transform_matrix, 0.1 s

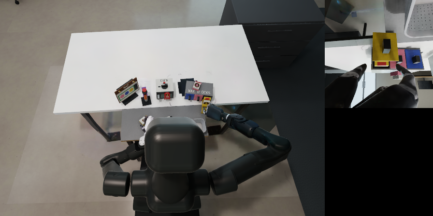R 454 -276 94, 74 -6 -67, 9 100 1, 56, tips 1 85 170, 0 156 180, -12 94 122, -29 102 125, -46 106 121. L 409 134 30, 55 61 -57, 73 -69 -4, 72, tips -4 90 160, -4 181 159, 11 110 106, 31 106 108, 49 108 108. Camera -92 20 1174, 46 0 -89, -2 -100 -1
right matrix: -0.669 0.090 0.737 0.454 0.069 0.996 -0.059 -0.276 -0.740 0.011 -0.673 0.094; gripper: 0.056; thumb: 0.001 0.085 0.170; index: 0.000 0.156 0.180; middle: -0.012 0.094 0.122; ring: -0.029 0.102 0.125; little: -0.046 0.106 0.121
left matrix: 0.416 0.725 0.549 0.409 0.387 -0.687 0.615 0.134 0.823 -0.044 -0.567 0.030; gripper: 0.072; thumb: -0.004 0.090 0.160; index: -0.004 0.181 0.159; middle: 0.011 0.110 0.106; ring: 0.031 0.106 0.108; little: 0.049 0.108 0.108

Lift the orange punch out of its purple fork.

right matrix: -0.669 0.089 0.738 0.454 0.068 0.996 -0.059 -0.276 -0.740 0.010 -0.673 0.094; gripper: 0.060; thumb: 0.001 0.086 0.170
left matrix: 0.430 0.708 0.561 0.410 0.398 -0.706 0.586 0.128 0.810 -0.028 -0.585 0.058; gripper: 0.077; thumb: -0.004 0.091 0.160
